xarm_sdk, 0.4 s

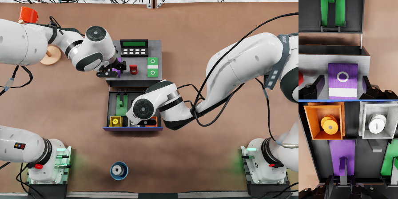R 243 45 105, 40 -1 -92, 0 100 -1, 36. L 409 212 120, 10 0 -99, -1 100 0, 73. Camera -99 22 1033, 36 1 -93, 0 -100 -1
right.set_servo_cartesian([243.0, 44.5, 104.6, -179.2, 23.6, -179.8])
right.set_gripper_position(340)
left.set_servo_cartesian([408.8, 211.9, 120.0, -179.8, 5.9, -179.5])
left.set_gripper_position(699)

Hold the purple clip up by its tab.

right.set_servo_cartesian([246.0, 43.2, 84.1, -179.3, 23.6, -180.2])
left.set_servo_cartesian([408.7, 211.7, 120.1, -179.8, 5.9, -179.5])
left.set_gripper_position(133)
